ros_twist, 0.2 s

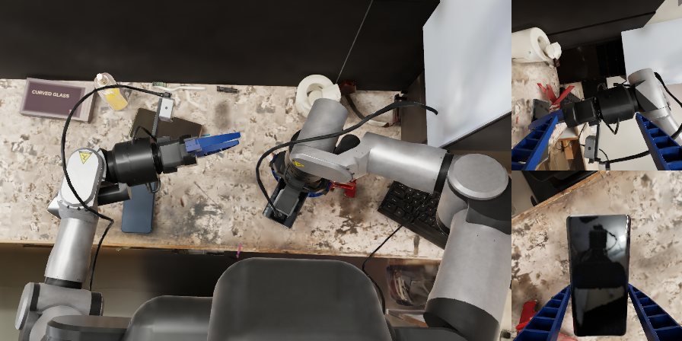R 316 -75 65, -15 7 -99, 44 90 0, 73. L 370 60 232, 26 -97 -3, -12 -6 99, 102. Camera 133 9 1164, 19 1 -98, 3 -100 0

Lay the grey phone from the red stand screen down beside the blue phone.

right_twist: {linear: {x: 0.000, y: 0.002, z: 0.001}, angular: {x: 0.00, y: 0.00, z: 0.00}}
right_gripper: {position: 0.053}
left_twist: {linear: {x: 0.000, y: 0.000, z: 0.000}, angular: {x: 0.00, y: 0.00, z: 0.00}}
left_gripper: {position: 0.102}
